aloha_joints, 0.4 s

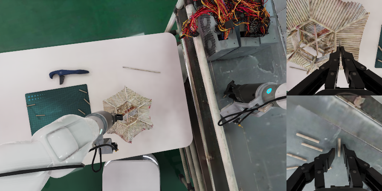R joints 113 -64 -118 29 -71 -70 -42, 507 -390 201, 9 -10 -99, 73 68 0, 15. L joints -101 75 95 -71 101 71 27, 424 79 142, 8 -10 -99, -6 99 -10, 3. Camera 452 1 865, 7 -7 -100, -1 -100 7
[-1.770, 1.316, 1.650, -1.244, 1.758, 1.245, 0.472, 0.03, 1.978, -1.113, -2.064, 0.509, -1.238, -1.220, -0.729, 0.16]

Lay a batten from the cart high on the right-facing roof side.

[-1.753, 1.321, 1.654, -1.228, 1.766, 1.229, 0.489, 0.01, 1.976, -1.116, -2.063, 0.503, -1.237, -1.220, -0.731, 0.15]
